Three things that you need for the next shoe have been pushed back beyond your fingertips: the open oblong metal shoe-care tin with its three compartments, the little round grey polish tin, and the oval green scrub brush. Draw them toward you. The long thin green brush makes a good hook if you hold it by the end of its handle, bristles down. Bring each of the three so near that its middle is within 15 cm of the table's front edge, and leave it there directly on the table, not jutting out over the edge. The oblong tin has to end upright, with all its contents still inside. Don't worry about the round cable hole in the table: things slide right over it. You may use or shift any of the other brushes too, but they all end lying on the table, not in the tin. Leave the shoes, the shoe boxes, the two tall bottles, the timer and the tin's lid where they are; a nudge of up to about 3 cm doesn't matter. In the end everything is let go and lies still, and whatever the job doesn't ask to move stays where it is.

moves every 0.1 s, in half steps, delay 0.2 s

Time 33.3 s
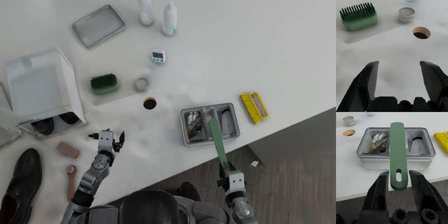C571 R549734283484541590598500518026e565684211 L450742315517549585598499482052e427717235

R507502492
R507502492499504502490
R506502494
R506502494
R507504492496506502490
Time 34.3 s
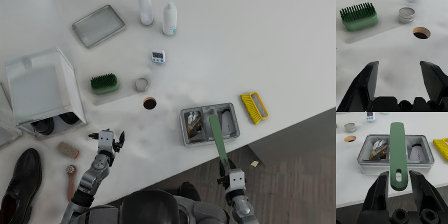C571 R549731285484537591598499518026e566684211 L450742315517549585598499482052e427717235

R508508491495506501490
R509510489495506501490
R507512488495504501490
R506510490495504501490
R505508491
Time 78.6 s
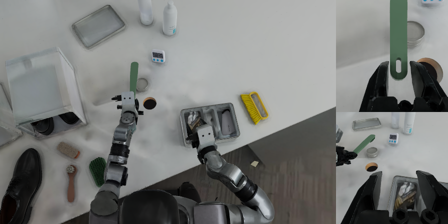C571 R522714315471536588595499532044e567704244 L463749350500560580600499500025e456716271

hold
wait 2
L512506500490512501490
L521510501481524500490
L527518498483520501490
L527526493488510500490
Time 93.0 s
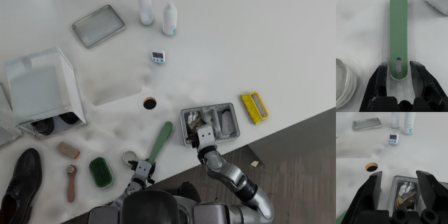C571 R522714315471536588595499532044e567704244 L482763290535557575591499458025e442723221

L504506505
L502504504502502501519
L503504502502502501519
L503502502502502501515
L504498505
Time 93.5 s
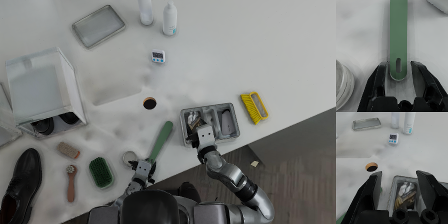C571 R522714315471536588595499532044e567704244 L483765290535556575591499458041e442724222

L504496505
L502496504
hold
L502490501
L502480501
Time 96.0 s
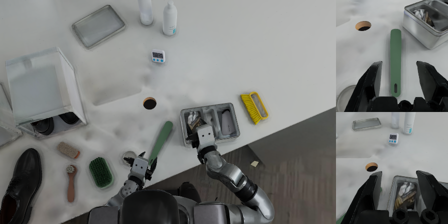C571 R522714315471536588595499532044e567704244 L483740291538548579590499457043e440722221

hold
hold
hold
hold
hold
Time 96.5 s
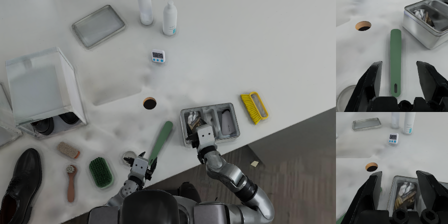C571 R522714315471536588595499532044e567704244 L483740291538548579590499457043e440722221

hold
hold
hold
hold
hold
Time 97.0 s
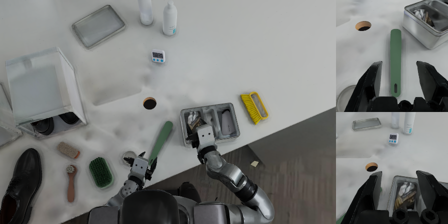C571 R522714315471536588595499532044e567704244 L483740291538548579590499457043e440722221

done
